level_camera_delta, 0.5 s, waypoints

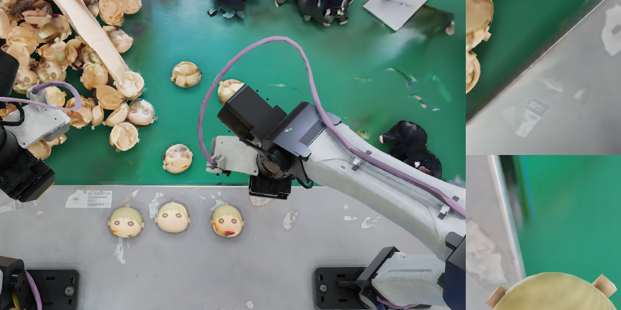R 104 774 201, -1 99 12, 11 -12 99, 48. L -279 721 185, 0 100 0, 75 0 -66, 68. Camera 849, 6 96 28, 100 -6 0

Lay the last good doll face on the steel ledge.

R514508439500559521490 L500500500500500500501
